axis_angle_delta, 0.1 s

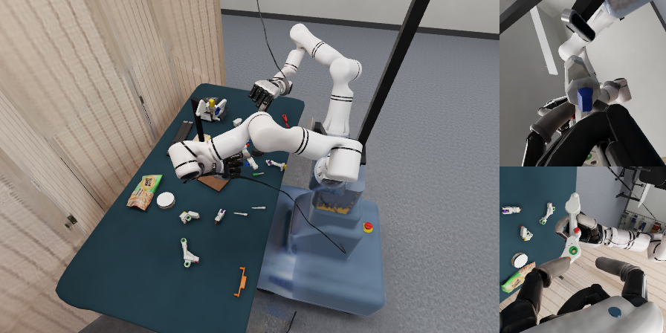R 280 55 441, 24 83 -50, -12 54 83, 30, tips 14 94 121, 4 123 151, -8 77 94, -25 82 78, -43 76 77. L 292 162 349, -58 -79 20, 30 -44 -85, 14, tips 17 97 112, 44 111 139, 34 76 79, 51 74 70, 61 81 51. Camera 133 785 1053, 15 -63 -76, -97 -24 0

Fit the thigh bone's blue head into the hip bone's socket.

right position: 0.0 0.0 0.0; rotation: -0.60 -0.80 -0.05 0.1; gripper: 3.9; thumb: 0.0 0.0 -0.1; index: 0.0 -0.1 0.0
left position: -1.2 -1.7 2.3; rotation: -0.02 0.75 0.66 8.9; gripper: 0.0; thumb: 0.0 0.0 0.0
